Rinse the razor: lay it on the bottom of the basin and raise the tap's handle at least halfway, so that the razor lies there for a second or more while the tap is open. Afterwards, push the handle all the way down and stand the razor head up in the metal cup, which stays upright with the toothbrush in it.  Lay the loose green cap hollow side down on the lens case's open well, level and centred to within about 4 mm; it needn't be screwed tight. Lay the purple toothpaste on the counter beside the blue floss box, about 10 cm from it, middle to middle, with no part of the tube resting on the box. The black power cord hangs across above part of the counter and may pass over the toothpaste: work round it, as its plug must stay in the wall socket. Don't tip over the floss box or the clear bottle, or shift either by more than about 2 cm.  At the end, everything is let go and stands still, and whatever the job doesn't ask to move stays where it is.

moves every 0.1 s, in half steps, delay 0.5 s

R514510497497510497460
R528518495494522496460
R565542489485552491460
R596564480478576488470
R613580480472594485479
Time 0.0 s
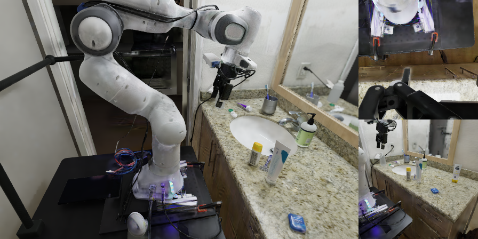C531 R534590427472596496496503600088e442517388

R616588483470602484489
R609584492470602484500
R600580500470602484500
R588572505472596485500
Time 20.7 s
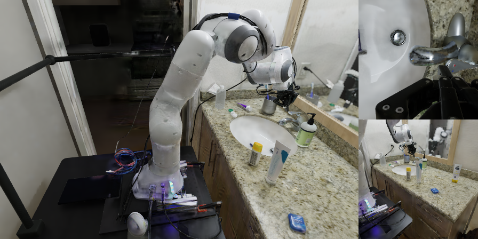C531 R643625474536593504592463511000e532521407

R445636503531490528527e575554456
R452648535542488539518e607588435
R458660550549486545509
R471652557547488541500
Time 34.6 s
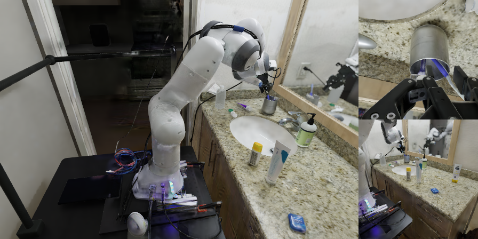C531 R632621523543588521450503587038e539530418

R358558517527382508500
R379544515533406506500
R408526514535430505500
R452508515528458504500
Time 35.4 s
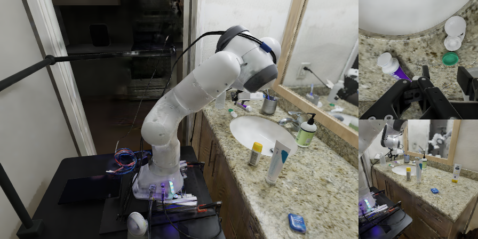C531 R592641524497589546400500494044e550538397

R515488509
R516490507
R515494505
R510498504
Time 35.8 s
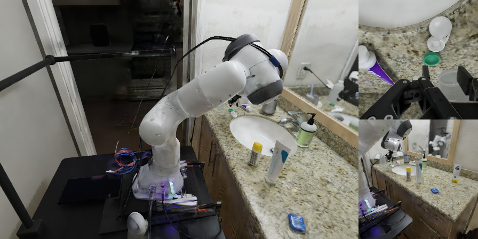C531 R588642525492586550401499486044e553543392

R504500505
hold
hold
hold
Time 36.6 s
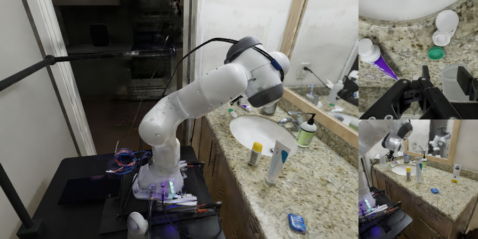C531 R590640526491584553401499484044e555545391

R496516512516500502500
R497524519525502503500
R495536526536502505500
R492546529544502508500
R489550531546500507500
R487546531549500508500
R489542531541500505500
R492536527534502503500
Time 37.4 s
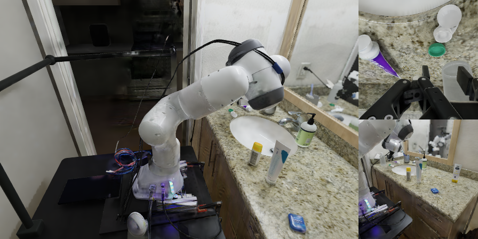C531 R590641528490581558401499484044e556549390

R497530525524502501500
R500524522514502498500
R504516516509502496500
R505512513505502496500
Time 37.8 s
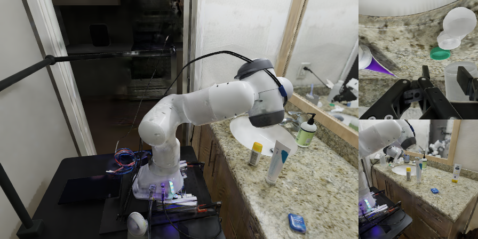C531 R588648532487568572401498484044e562562387

R506506510504502494500
R506504509502502495500
R504502505502502495500
R503504503502502495500
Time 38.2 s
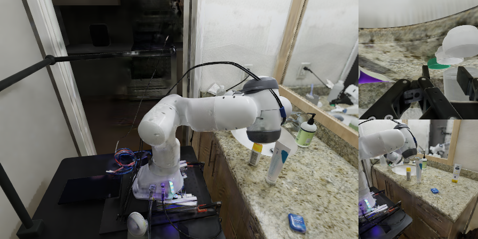C531 R587654536485560579401497484044e564575385

R503504503
R503504503
R503502501
R501502502
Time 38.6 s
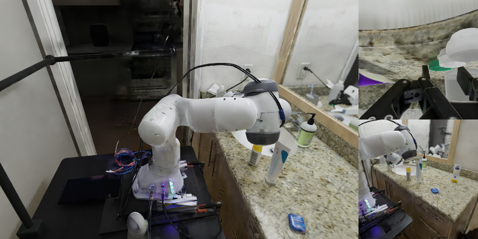C531 R587654536485559579401497484044e565577385

hold
hold
hold
hold
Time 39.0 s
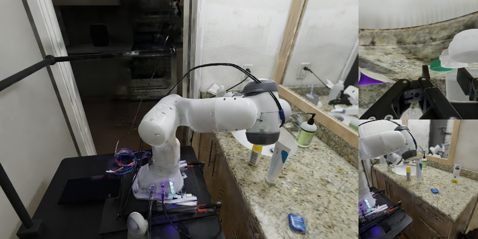C531 R587655537486559580401499484044e565577386

hold
R500500500498500501460
R500500500500500500460
R500500500500500500460
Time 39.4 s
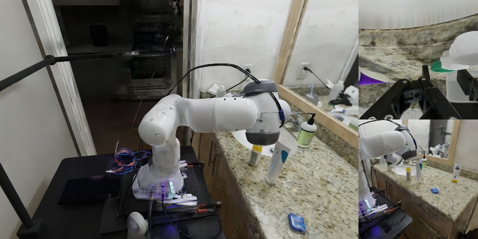C531 R587655537487558580401500484044e565577386

R500500500500500500469
R500494500500500500469
R500488500500500500469
R500470500
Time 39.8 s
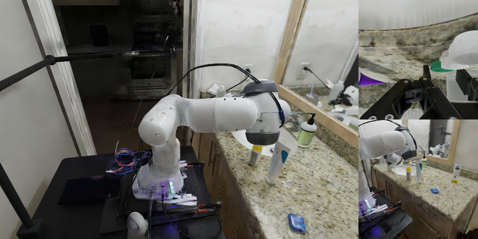C531 R587655537487558580401499484037e565577386

R501452497498500501490
R501438487490510517490
R501432470481520532490
R496436443463534563490
R490440422450546585490
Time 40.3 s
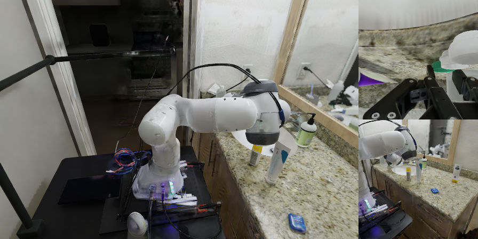C531 R587654537487558580401499485031e565577386

R480452404440556602490
R472462395437562610490
R460482387437566616490
R450496384438568618490
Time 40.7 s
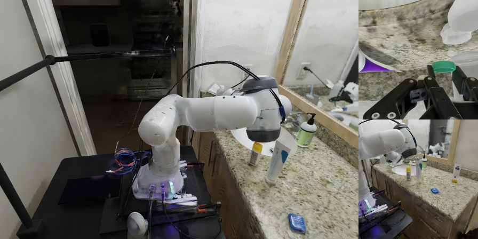C531 R589646538486559579401485494031e563571385

R440510384439568620490e463428478
R430522386440566622490e468444481
R423528395439560620490
R416526407437554621490
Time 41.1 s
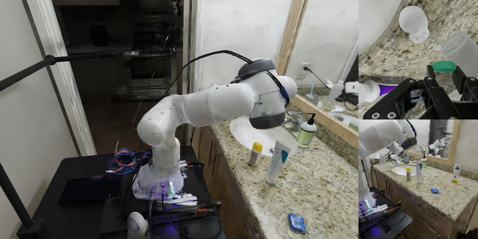C531 R588640526473569568427439533031e559558383

R412520422438546623490
R412514432439540625490
R418510447443534620490
R423508460448530616490
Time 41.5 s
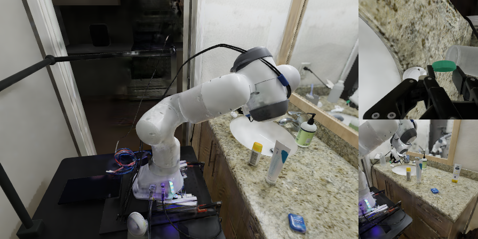C531 R583643513456566561481427565031e556551381

R442512480465522590490e523542519
R458516493482514566490e522544517
R474512506494508539490
R483504511502504525490
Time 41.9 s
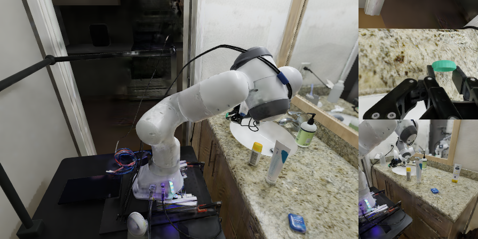C531 R572649500435552556538459583031e556551380

R487494512504500516490
R489492509505500511490
R488492507506500509490
R488492507506500509490
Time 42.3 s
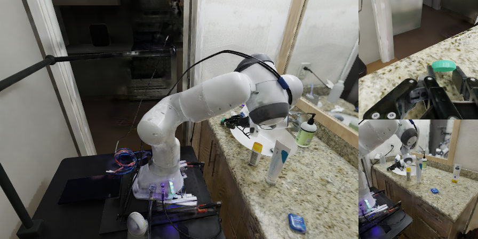C531 R564654495425535556558496581031e558555382

R488492507506500509490
R488492507506500509490
R490492506506498509490
R493494503507498506490
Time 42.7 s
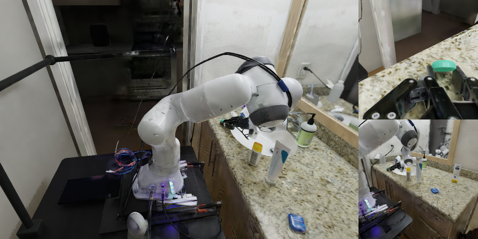C531 R564655495424532556559500581031e559557383

R496494502505498502490
R500494500
R502494499
R502494499
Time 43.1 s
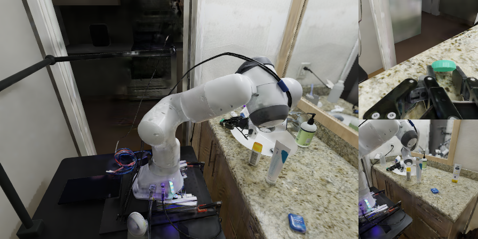C531 R563655496423530556559501580031e560558383

R502496499
hold
hold
hold
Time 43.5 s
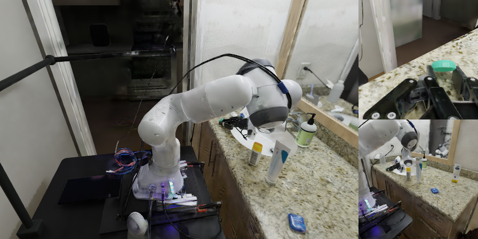C531 R562654496422528556559501581031e560559383

hold
hold
hold
hold
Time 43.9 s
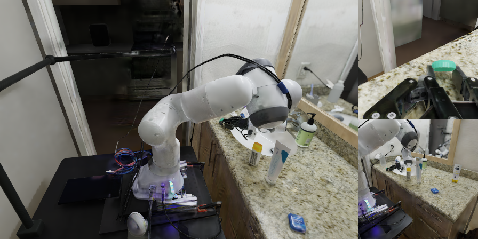C531 R563654496422527556559500581031e560559383

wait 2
R499498498500500500515
R499498498500500500515
R499498498500500500515
R499498498500500500509
R499484498
R499470498
R499454498491506493500
R500446496479510487500
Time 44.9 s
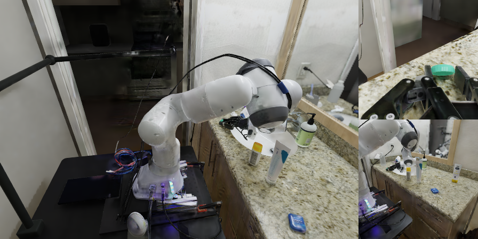C531 R563654496422527556559500581041e560559383

R498458494458520472500
R494476491440528460500
R489492489428534450500
R486500482420536446500
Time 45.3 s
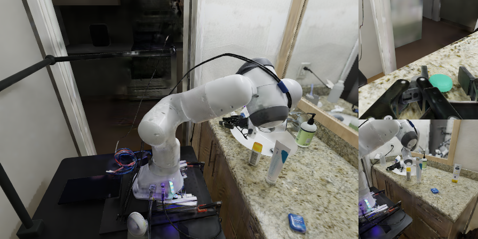C531 R563652497422527557559499581046e559557383

R488504475416536443500
R492504471416538442500e313346624
R499496470417538439500e308372622
R504486468419538438500
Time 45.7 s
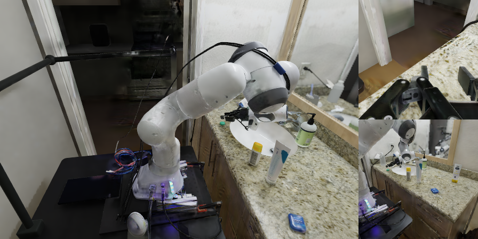C531 R565645500433547558568504574046e550541386

R512474465420538437500
R516464465425538438500
R517466472439534447500
R515474479454528456500
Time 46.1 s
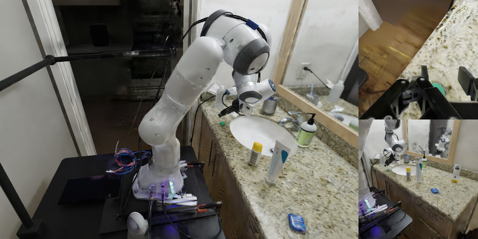C531 R563645500454576546579512561046e534522397

R512488482472520475500
R512498487486512486500
R511504491493508494500
R510508494497504497500
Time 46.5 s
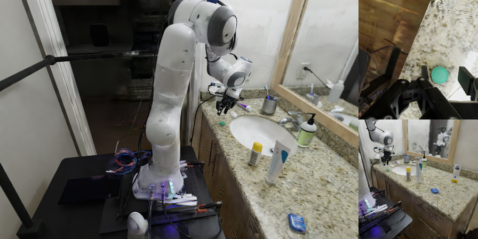C531 R563640497488599512591506541046e512511410

R506508498
R503508501
R500508504
R498508505
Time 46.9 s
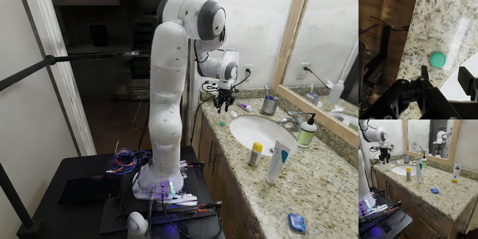C531 R564638495499600501594500534046e505509412

R498506505
R500506504
R502502504
R502500504
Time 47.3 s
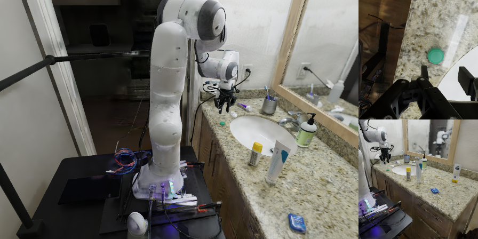C531 R565638494501600500595499533046e505509412

R502498506
R502498506
R502498506
R502498504
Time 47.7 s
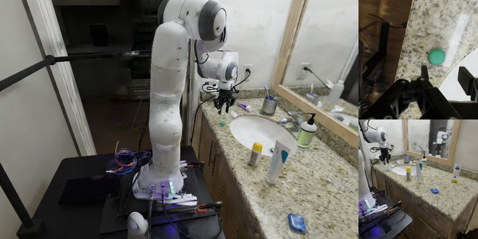C531 R564639494500600500595500533046e506510412

hold
hold
hold
hold
R501520497
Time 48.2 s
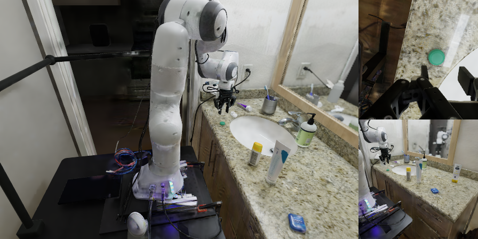C531 R564639495500600500595500533046e507510412

R503540497
R504576494
R504604494
R498602496
R495586498
R494552502
R497524503
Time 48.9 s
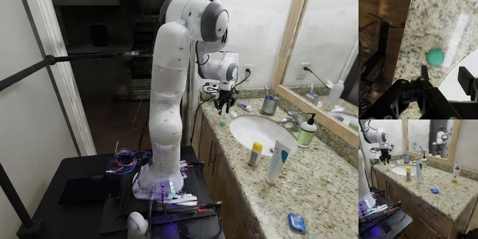C531 R565642494501600499594499533046e510511412

R500504504
R502496504
R503494503
R503494501
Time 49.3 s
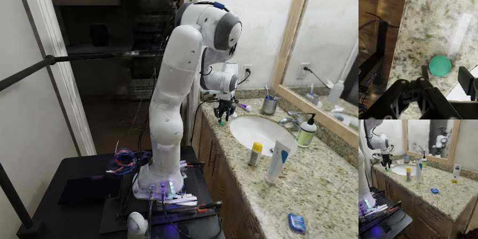C531 R565656493499600499594501533046e519515414

R504496498501502497460
R503498497499502498460
R500498496499500498460
R500498496499500498466
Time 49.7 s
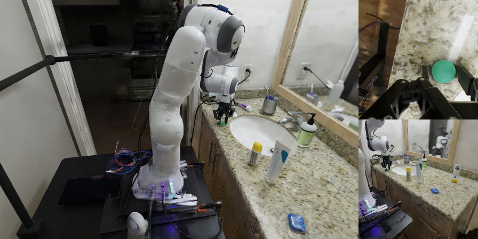C531 R565657494499600500594501533046e522516414

R499484498500500500469
R498470496500500500469
R507454506500500500469
R510440513
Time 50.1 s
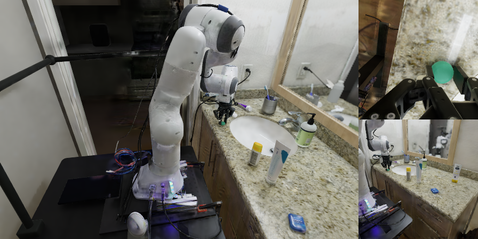C531 R565657494499600500595500532033e521516414

R527448534497500503490
R543460554498500505490
R555474571499502507490
R560488583499504509490
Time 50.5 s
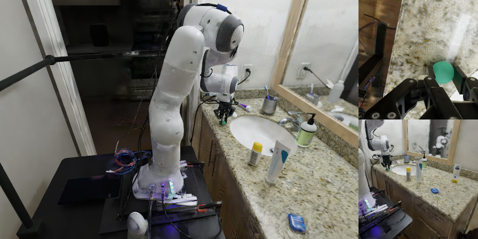C531 R566654495501600501595498532031e520516414

R564498588497506510490
R566504592497506510490
R565508595497506510490
R565510596497508510490
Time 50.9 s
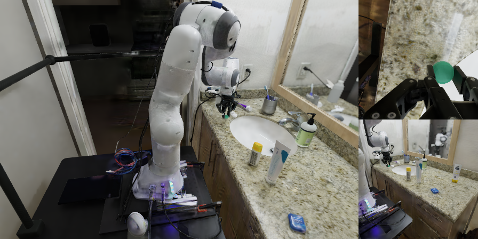C531 R571646499504600501595496531031e519515415

R553512582497508510490
R543516569499506509490e548562549
R528518543499504507490
R515518522497502508490
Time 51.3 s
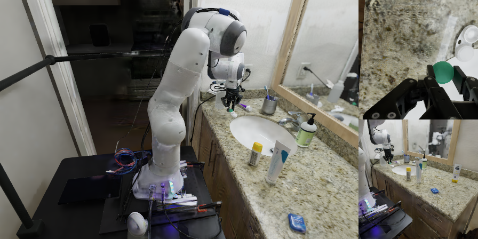C531 R581642512504600501596496528031e526521420

R504522509497502508490
R502526504497502508490
R498538501497502508490
R498548501499500507490
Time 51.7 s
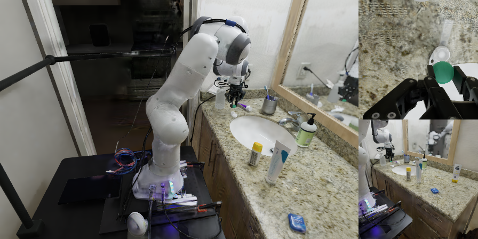C531 R588642523503600501597497526031e532528425

R498548501498500505490
R502546504
R502540506
R502534506
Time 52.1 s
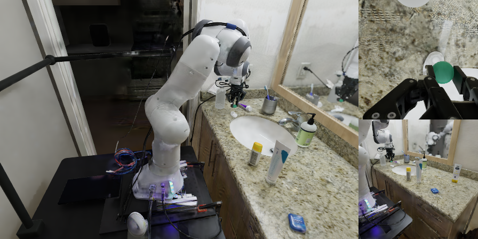C531 R589644524502600501597497525031e534530427

R502528506
R502524506
R502520506
R502518506
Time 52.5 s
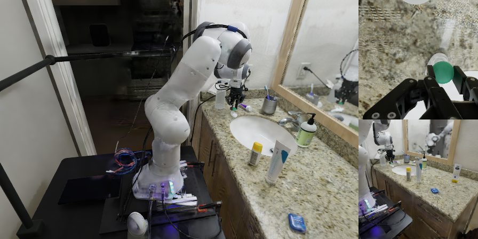C531 R589649523502600500597499526031e535532428

R502516506
R502516506
R502514506
R502510504
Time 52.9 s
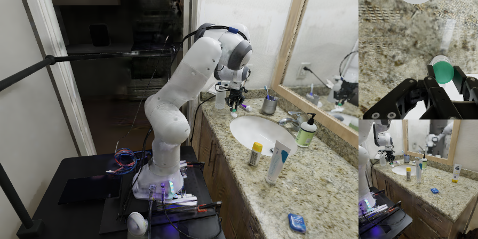C531 R589650523502600500597499526031e536533429

R502506504
hold
hold
R499496498
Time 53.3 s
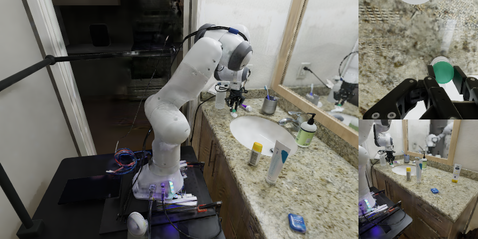C531 R589652524501600500597499525031e537534429

R499496498
R498496496
R498498496
R498498496
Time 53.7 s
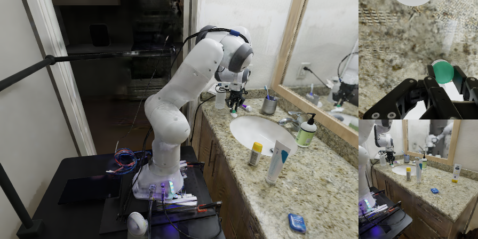C531 R589653524500600500597500525031e537535429

R498498496
R498498496
R498496496500500500514
R498496496500500500511
R498482496500500500511
R498466496500500500506
R514444503503498503500
R527428508508494503500
R560432525519488510500
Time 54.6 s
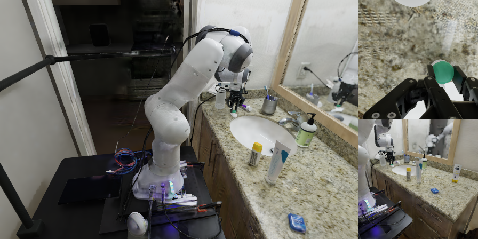C531 R589653524500600500597500525036e537535429

R587444538531482511500
R610468552541478516514
R620490567549474519514
R609506570546478518512
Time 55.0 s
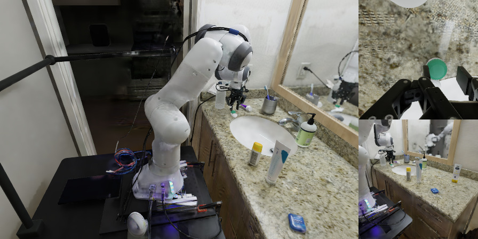C531 R591647526502600502597498526042e537534428

R593514568542482518500
R557514555529488514500
R528510543520494511500e529552512
R508504531512498508500e513530512
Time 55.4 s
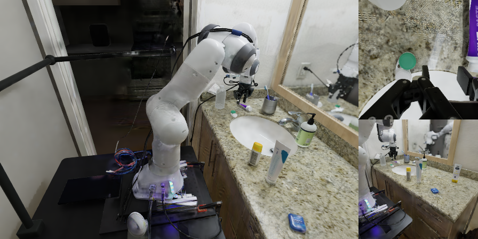C531 R605638530499599516593495536053e541537425

R500498522509498507500
R500498517506500504500
R501500513504500505500
R501502508
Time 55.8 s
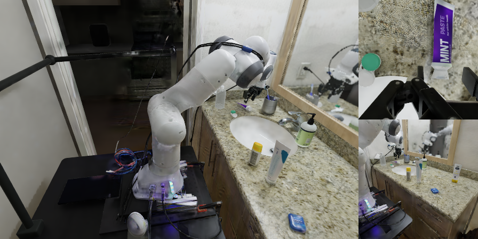C531 R616640535493595530591494542057e549546424

R500504504
R500504500
hold
hold
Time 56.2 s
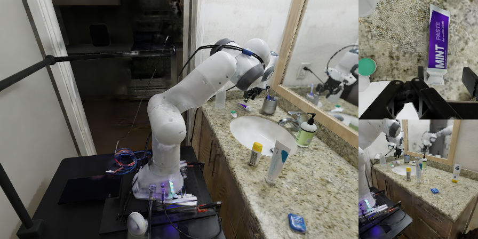C531 R616639537491594532590494543057e550548425

hold
hold
hold
hold
